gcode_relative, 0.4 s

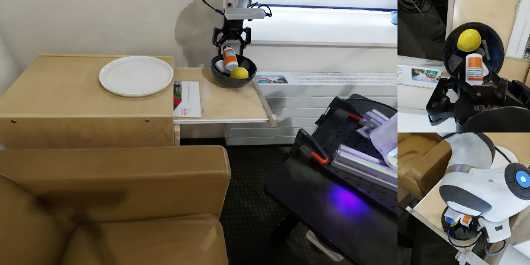R 615 -68 85, -16 10 -98, 55 83 -1, 84. Camera 104 627 501, 48 -51 -71, -69 -72 6

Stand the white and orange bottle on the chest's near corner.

G91 G1 X-0.4 Y0.3 Z-1.9
